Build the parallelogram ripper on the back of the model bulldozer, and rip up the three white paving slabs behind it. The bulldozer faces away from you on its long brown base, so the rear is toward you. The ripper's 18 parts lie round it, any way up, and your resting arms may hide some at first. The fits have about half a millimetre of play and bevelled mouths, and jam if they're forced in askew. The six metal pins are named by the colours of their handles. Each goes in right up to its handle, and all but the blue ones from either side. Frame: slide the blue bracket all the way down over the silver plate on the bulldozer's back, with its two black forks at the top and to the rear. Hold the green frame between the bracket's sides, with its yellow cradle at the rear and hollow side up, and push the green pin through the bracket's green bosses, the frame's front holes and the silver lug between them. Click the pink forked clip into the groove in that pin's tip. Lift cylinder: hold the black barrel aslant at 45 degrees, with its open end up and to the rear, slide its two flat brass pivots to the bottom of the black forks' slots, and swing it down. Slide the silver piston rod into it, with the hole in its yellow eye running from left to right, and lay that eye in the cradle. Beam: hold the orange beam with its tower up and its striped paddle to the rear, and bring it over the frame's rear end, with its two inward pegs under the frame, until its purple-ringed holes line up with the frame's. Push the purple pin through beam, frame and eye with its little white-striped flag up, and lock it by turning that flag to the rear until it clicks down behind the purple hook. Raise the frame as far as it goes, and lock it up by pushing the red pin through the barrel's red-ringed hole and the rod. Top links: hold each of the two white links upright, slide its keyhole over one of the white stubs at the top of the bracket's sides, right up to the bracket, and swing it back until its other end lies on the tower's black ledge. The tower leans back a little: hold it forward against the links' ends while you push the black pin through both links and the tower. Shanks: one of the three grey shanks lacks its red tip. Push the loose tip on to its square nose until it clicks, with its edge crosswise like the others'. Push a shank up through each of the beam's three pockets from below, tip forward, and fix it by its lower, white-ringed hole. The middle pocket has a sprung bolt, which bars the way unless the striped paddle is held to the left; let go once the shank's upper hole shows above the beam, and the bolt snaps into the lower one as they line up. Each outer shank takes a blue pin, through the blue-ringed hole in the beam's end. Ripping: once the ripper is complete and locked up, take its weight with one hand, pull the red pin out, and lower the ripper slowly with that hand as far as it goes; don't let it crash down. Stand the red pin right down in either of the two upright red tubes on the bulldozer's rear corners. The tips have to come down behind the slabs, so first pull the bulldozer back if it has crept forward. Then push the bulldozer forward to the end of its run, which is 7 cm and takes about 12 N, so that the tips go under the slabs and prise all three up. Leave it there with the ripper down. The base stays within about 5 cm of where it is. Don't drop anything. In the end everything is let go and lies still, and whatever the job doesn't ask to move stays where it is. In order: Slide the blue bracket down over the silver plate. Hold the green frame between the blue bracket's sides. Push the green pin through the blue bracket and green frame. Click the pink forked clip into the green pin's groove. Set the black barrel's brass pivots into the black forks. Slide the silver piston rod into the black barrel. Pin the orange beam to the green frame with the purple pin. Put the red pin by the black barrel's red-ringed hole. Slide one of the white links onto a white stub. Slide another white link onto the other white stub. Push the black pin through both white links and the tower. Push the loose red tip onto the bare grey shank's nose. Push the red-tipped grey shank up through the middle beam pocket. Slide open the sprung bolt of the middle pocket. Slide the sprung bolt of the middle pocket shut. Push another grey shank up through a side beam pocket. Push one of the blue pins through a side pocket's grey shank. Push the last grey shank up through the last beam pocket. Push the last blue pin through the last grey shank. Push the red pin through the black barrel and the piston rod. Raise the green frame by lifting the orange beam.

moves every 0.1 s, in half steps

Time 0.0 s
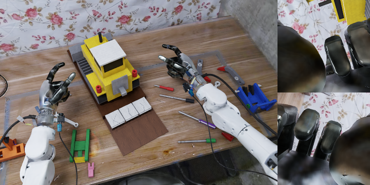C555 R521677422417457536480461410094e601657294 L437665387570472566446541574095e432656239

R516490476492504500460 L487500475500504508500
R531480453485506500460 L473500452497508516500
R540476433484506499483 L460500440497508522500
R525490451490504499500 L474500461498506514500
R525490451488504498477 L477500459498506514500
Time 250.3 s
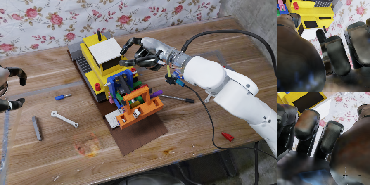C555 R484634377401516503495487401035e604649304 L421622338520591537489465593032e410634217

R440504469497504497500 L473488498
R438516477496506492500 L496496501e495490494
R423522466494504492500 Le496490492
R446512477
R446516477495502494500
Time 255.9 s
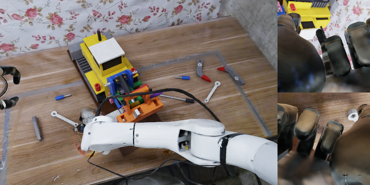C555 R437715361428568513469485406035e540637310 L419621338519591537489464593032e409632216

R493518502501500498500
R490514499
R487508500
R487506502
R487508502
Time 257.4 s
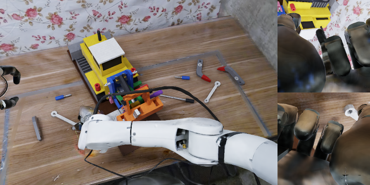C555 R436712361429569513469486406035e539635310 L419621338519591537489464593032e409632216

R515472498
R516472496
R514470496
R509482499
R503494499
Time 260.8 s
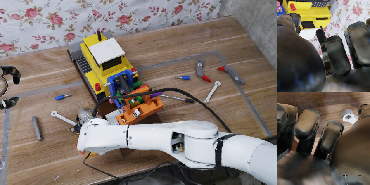C555 R433717362428568514469486406035e535634307 L419621338519591537489464593032e409632216

R501512498
R499508497
R500500500
hold
hold
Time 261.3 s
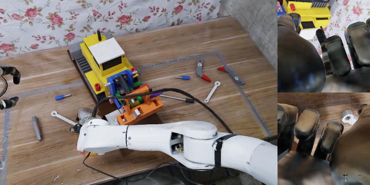C555 R433717362428568514469486406035e535634307 L419621338519591537489464593032e409632216

hold
hold
R502502501500500500488
R503504499499502497488
R503504499499502497492
R501504498
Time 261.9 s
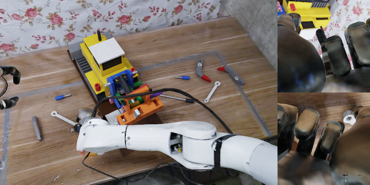C555 R433717362429569514468486406024e534634307 L419621338519591537489464593032e409632216

R501504498500500500477
R501504498500500500478
R500502500500500500489
R500502500500500500489
R500502500500500500489
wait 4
R501476498
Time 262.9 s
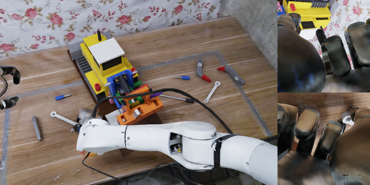C555 R433718362429569514468486406014e534634307 L419621338519591537489464593032e409632216

R501452498
R495430503
R494424506
R496450507
R496476507
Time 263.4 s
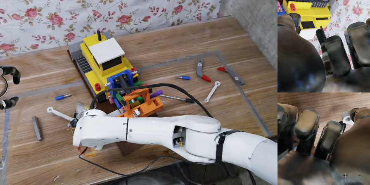C555 R433706361429569513469486406014e536633310 L419621338519591537489464593032e409632216

R501494504
R499494504
R499494504
R499494504
R499494504
R499496502
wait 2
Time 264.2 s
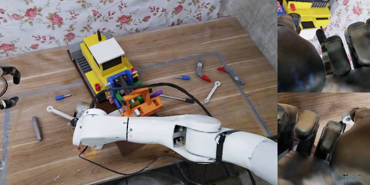C555 R433706362429569514468486406014e537632311 L419621338519591537489464593032e409632216

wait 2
R503470499494500505490
R505440497487500509490
R503420503486500512490
R501442509493500510490
R503444505493502508490
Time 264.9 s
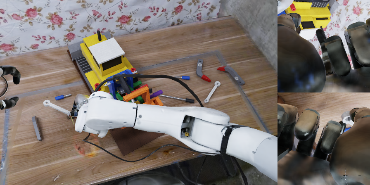C555 R434693361424565508470476408014e542632316 L419621338519591537489464593032e409632216

R505438497487500509490
R502422501486500512490
R503444509493502508490
R505442516496502507490
R505436504489500509490
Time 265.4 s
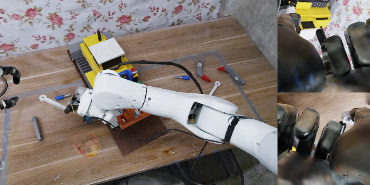C555 R435680359420560500472463411014e546627322 L419621338519591537489464593032e409632216

R507416513490502512490
R505440516495502509490
R505442512493502508490
R506436502489500509490e520462529
R505418510488502511490
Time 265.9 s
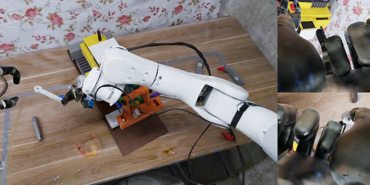C555 R436664359415553495475452416014e550620329 L419621338519591537489464593032e409632216

R505440518496502507490
R505444510493502508490
R506438500489500509490e525458527
R506422506488502511490e531440535
R507442517496502507490
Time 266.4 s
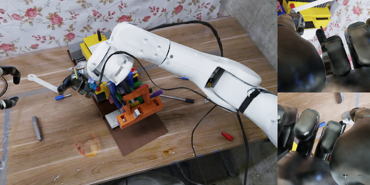C555 R437649359411545490479442422014e555611334 L419621338519591537489464593032e409632216

R510446516493504508490
R510438501483502514490
R513426506485504516490
R517424505479506521490e556466522
R523428501476508524490e569468521
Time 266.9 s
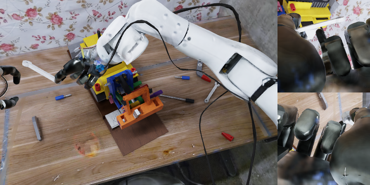C555 R440633357406530486486427433014e564605338 L419621338519591537489464593032e409632216

R521456513488506513490
R523468507485506514490
R523460494476506522490
R532460497471510525490e579504501
R534466498471510525490e584500499
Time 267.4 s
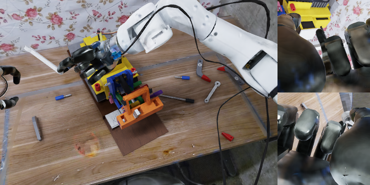C555 R445621356401510487498414450014e578605340 L419621338519591537489464593032e409632216

R537474501474510523490
R536478499471510525490
R535482494471510525490
R535484494471512525490e572528476
R536486492469512526490e573524472
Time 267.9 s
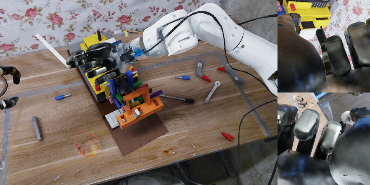C555 R453613355401485496515405471014e595612335 L419621338519591537489464593032e409632216

R538490493471512525490
R538492491472512523490
R536486490471512525490
R538486491471512525490
R538486491471512525490
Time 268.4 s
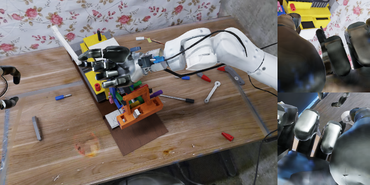C555 R462608352407465512535406492014e609620326 L419621338519591537489464593032e409632216

R539486489471512525490
R539486489471514525490
R540486487472516523490
R540486485472514523490
R540484485471514525490
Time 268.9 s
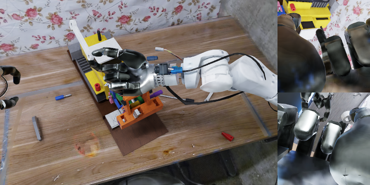C555 R472601350419450532555417508014e620626315 L419621338519591537489464593032e409632216

R541484488472516523490
R540486485473516521490 L516476503504510508500
R536486484475516520490 L532450506509522513500
R526492489483510516490 L527450506509520513500
R525494487481510515490 L534460511510518514500
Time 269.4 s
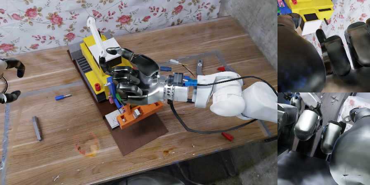C555 R480596347433446552569430516014e627630304 L424614339517590539503460591032e406627219

R531494493478514518490 L552464514512524516500
R524496489483510514490 L545472510509520513500
R522504490483510514490 L547482510509518513500
R526502491480514517490 L561486513510520516500
R523504488481510515490 L564490511508520515500
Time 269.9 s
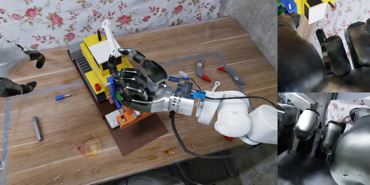C555 R486595345447447566580442518014e629635295 L437609342514589544524454586032e403623224

R522512490481510515490 L564490511508520515500
R525520495478512516490e490548445 L569494513510522516500
R519524491479512514490e488548444 L569494513510522516500
R519540491478512516490 L569494513510522516500
R519554491478512516490 L571494514510524516500
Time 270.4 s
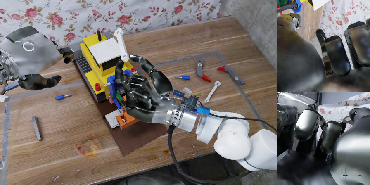C555 R491598344460450577588455517014e628643285 L451608345511587548542452577032e401618230

R515562492477510514490 L568494510510522516500
R515568492477510514490 L570494511510520516500
R516578495475512513490 L576492513510522516500
R514582496476512511490e484530428 L572492512509522513500e497482551
R507550498486508506490e488522450 L572492512510524514500
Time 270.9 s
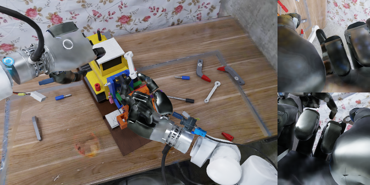C555 R495614342474461588594469515014e626650271 L469607348509584553562453563032e400614242

R501524498493502502490 L574494512512526516500
R500506500 L566496510510522514500
R499506502 L558498509510520514500
R501504503 L550504509509520513500
R501504503 L546506508507520511500
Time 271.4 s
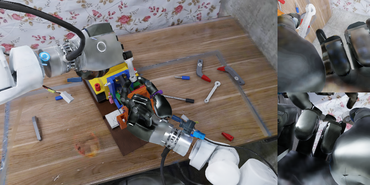C555 R495615342474463589594470515014e626651268 L483608351509581558578458547032e402614255

L531504508506512508500
L524506503506510508500
L520510502506512508500
L518512501505512506500
Re495506490 L514510502503508505500
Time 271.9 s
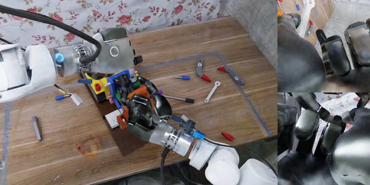C555 R495616342474463589594470515014e626651268 L488611352509579561584461537032e405615261

Re495506488 L512508502503508505500
L514508502503508505500
L513508504503508503500
L510506501503506503500
L504502499
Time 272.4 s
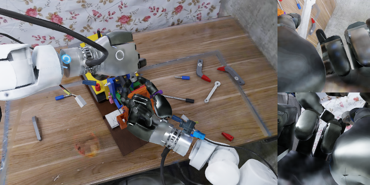C555 R496616342474463589594470515014e625651267 L490613352510578562587463532032e406616263

hold
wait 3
L507514513503504499500
L509524524504504499500
L507526523503504499500
L507522519
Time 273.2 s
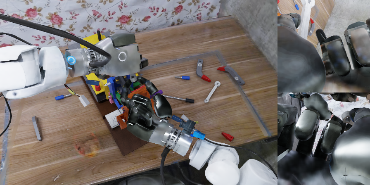C555 R495616342474463589594470515014e625651267 L492616356511576564588463528032e408619265

L505522516
L503516511
L502514507
L501514509
L501516509e497498497
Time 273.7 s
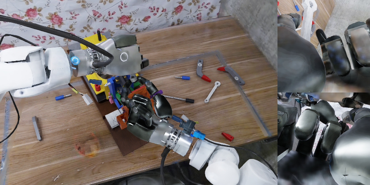C555 R495616342474463589594470515014e625651267 L493620359512576564588462528032e410621267

L501514509e495496496
L501510504500498500487
L504506499500498500487
L503504497500500500493
hold
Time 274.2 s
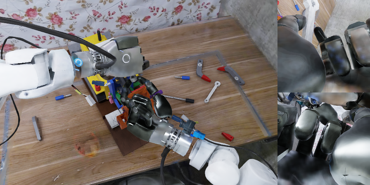C555 R495616342474463589594470515014e625651267 L494621359512576564588462528017e410621266

hold
hold
hold
L498502499498500499484
L497500501500500500484
L499498502500500500492
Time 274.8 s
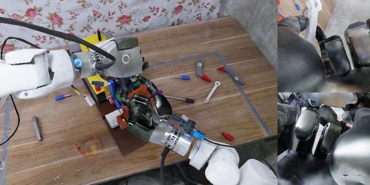C555 R496615342474462589594470515013e625651267 L493622359512576564588462528010e410621266

L500498500500498500492
L500498500500498500492
hold
hold
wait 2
R500500500500500500514
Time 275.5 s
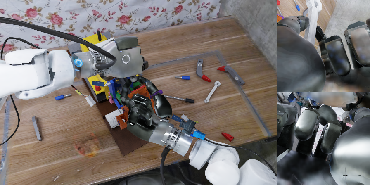C555 R496615342474463589594470515013e625651267 L493622359511576564588463529010e410621266

R500500500500500500509
R501498498500500500522
R501492498500500500516
R501492498500500500509
R501490496
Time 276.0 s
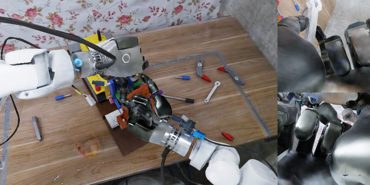C555 R495616342474464589594470515033e625651267 L493621359512576564588462529010e410621266

R501492498
R501492498
R501492498
R501492498
R500494500
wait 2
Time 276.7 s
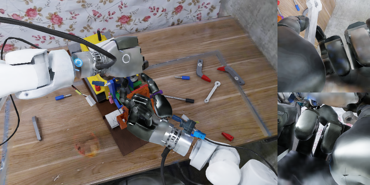C555 R495615342474463589594470515033e626651266 L493621359511576564588462529010e410621266

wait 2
R510510476
R517522451502500501500
R524540449513502493500
R531550461521504486500
R535554481527506479500
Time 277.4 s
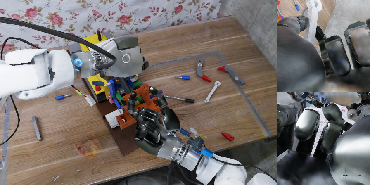C555 R502619334475453585593465507033e633644262 L493621359511576564588462529010e410621266

R535550494532508478500
R535544502534508479500e529464503 L494492505492490491492
R532544504532506478500 L489482507487478481492
R534542506534506479500 L486480510484470478492
R531542508536506480500 L485486508482472478492
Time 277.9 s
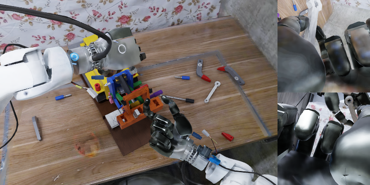C555 R510627334471433568586451488033e640636264 L492618360512580558577456545010e409622263

R532542510536504480500 L484494510482472478492
R532540512534504479500 L479500512483470480492
R532538512536502480500 L479508512483472480492
R529538513535502481500 L477512512482472478492
R529538515536502480500 L477516514482472476492
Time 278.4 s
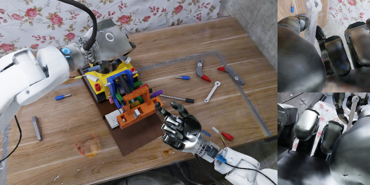C555 R517635335461420545578445470033e642631268 L486619364513586549554452570010e410626259

R528534517538500480500 L477518514482472476492
R528532517537500482500 L477520514482472478492
R530532520537500482500e497500510 L476520516482472478492
R528532519537498482500 L479518514484472478492
R528532523537498482500 L479518514484472478492
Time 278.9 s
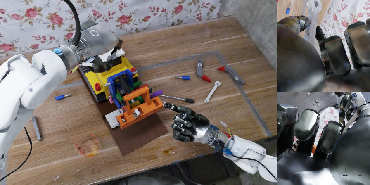C555 R523642337447417517570446454033e642630272 L480623368519590539525457587010e412632256

R526530523537496482500 L479518514482472476492
R526526525537496482500 L476518516482472476492e511516497
R526526525537496482500 L476518516484472478492e512514502
R526526525537496482500e489510515 L478520516484472478492
R525526527537494482500e489512515 L483526516482472478492
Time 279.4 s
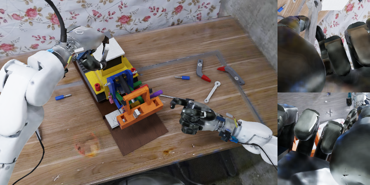C555 R528649340435425488566453441033e640631276 L473628372528591531494469595010e416637256

R525526529536494484500 L481532513482472478492
R524524530536494484500 L483544514482472478492
R525522529534494483500 L484556512482472478492
R521520525532494485500 L489570509484476478492
R518520522529494486500 L491578508485478481492e514522483
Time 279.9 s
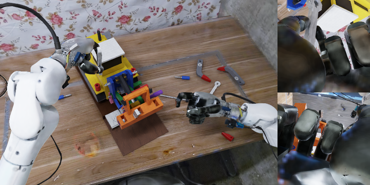C555 R533655345427442463564463433033e637633282 L468640375538589527468486594010e421643256

R514516521523496488500 L494574506488482486492e511516485
R513512519519496491500 L495568503489484488492
R512510514518496491500 L495562503491486489492
R510510514515496492500 L497556501491488489492
R509508511513496493500 L495546503492490491492
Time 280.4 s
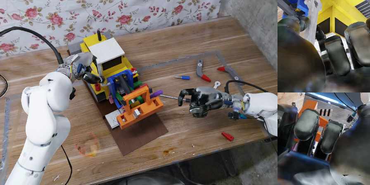C555 R536658347425455451564469430033e636633286 L467654376544587524456497590010e425647253

R507506511509498497500 L497534503495492494492
R506506508507500498500 L497528503497494497492
R505506504 L499520502497496497492
R507508504506498494500 L497512501
R508510507511496491500 L497504501
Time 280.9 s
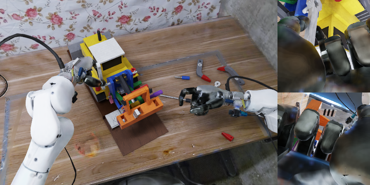C555 R537660348425461447564471429033e635634288 L467659376545586523453500588010e426649252

R511510512515496492500
R511510512515496492500
R509510511513496493500
R506504508508498496500
R502502507
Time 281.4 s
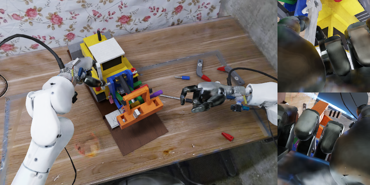C555 R538661350425470442565474429033e633634291 L467659376545586524453501588010e426649252

hold
hold
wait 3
R510512507515496492500
R516522515528490484500
R521518527533490483500
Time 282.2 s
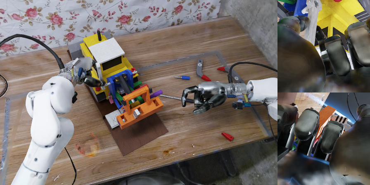C555 R541666351426484435567478429033e632633293 L467659376545586524452501588010e426649252

R520516531534490483500
R518518529535492481500
R518516529535492481500
R520516529533490481500
R522516530533490481500
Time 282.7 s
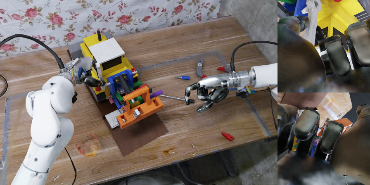C555 R546672357432517428570487430033e630631300 L467659376545586524452501588010e426649252

R520516529533490481500
R520518529533492481500e504472522
R522516532534492479500e507470517
R525520529534492477500
R521516527534492479500
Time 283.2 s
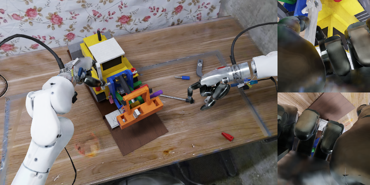C555 R551680363445550433574492433033e630626304 L467659376545586524452501588010e426649252

R521514527533492481500
R523514528534492479500
R523514526534492479500
R523514526534492479500
R524520524532494478500
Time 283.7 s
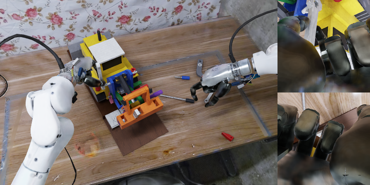C555 R558686370462577449577496437033e633622302 L467659376545586524452501588010e426649252

R524520524532494478500
R525522522532494478500
R525522522532494478500e514508469
R525522520532496478500e513514466
R521522519533496481500
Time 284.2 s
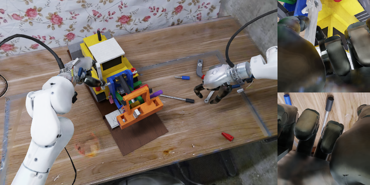C555 R565692377482595473580498440033e637622297 L467659376545586524452501588010e426649252

R522526517531496480500
R526528516530496478500
R528528519532496478500e508522461
R528528519532498478500e507528456
R522530515531498482500
